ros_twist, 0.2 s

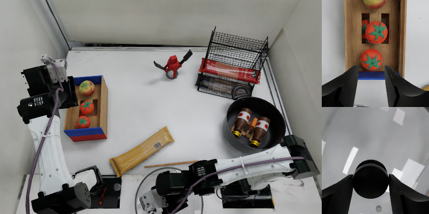R -64 15 116, -25 48 -84, 89 45 -1, 47. L 260 371 274, 70 8 -71, 11 -99 0, 36. Camera -155 46 951, 49 -1 -87, 0 -100 1

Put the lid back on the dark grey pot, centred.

right_twist: {linear: {x: 0.103, y: -0.069, z: 0.099}, angular: {x: -0.01, y: -0.01, z: -0.58}}
right_gripper: {position: 0.002}
left_twist: {linear: {x: 0.000, y: 0.000, z: 0.000}, angular: {x: 0.00, y: 0.00, z: 0.00}}
left_gripper: {position: 0.036}
